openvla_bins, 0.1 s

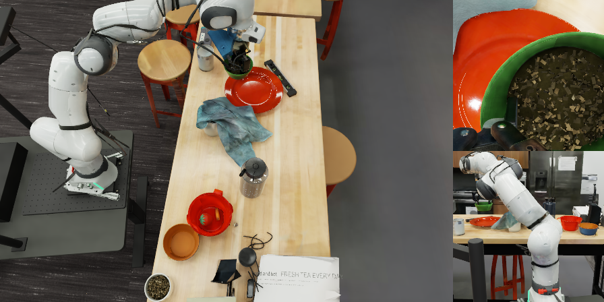R 47 -341 1170, 0 46 89, -41 -81 42, 74. Camera 1040, 0 -45 -89

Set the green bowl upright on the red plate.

131 132 136 128 124 131 254
